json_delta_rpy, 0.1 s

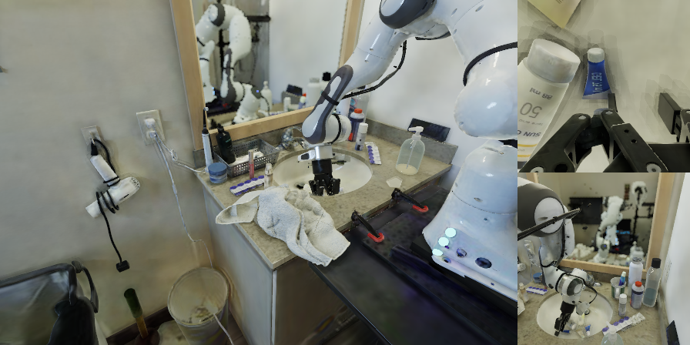R 402 -10 -95, -49 20 -85, -87 -8 48, 44. Camera -99 616 512, 72 -46 -52, -55 -84 -1

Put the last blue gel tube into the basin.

{"arm": {"position": {"x": 2.6, "y": -1.4, "z": 13.9}, "grip": 0.50}}
